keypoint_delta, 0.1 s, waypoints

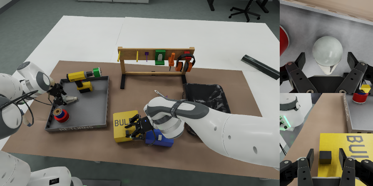R -76 755 282, -81 57 -11, -14 -2 99, 50. L -523 822 539, 16 99 6, -30 -1 95, 86. Camera 866, -1 81 58, 100 1 0

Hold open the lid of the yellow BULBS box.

R502501498501499494500501503 L499500499503501494501499503
